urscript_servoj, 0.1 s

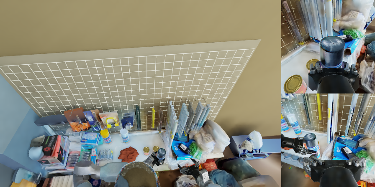R joints -110 77 72 137 17 -32 -39, 306 -323 198, 79 23 -56, 29 -96 1, 104. L joints 6 -66 69 -105 -65 19 -38, 403 -189 90, 52 -64 -57, -81 -59 -7, 68. Camera -55 -17 1283, 70 -3 -71, -8 -100 -3
servoj([-1.9200, 1.3499, 1.2518, 2.3826, 0.2993, -0.5573, -0.6867]) # right
rq_move(0) # right
servoj([0.1114, -1.1597, 1.2007, -1.8323, -1.1321, 0.3236, -0.6658]) # left
rq_move(89) # left

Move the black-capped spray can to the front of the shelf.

servoj([0.1128, -1.1603, 1.2013, -1.8339, -1.1317, 0.3240, -0.6678]) # left
rq_move(44) # left
